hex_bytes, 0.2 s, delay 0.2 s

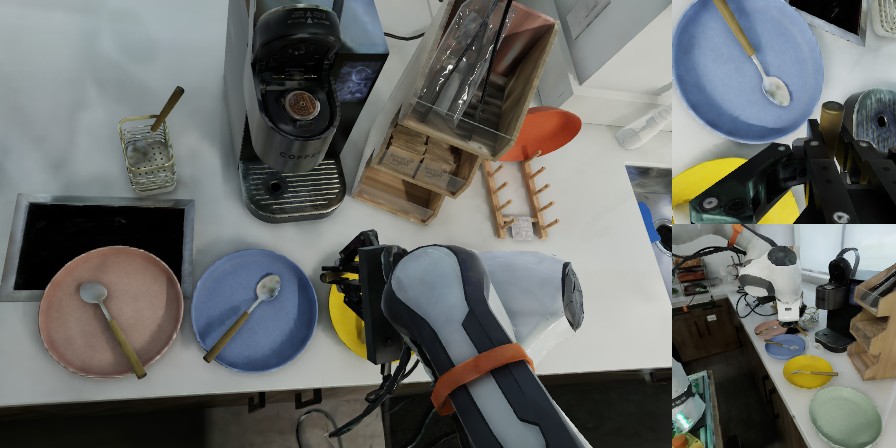R 168 683 216, -51 82 27, -20 -41 89, 14. Camera 864, 23 89 39, 97 -25 0

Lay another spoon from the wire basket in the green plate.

5D662478C922736705FEB
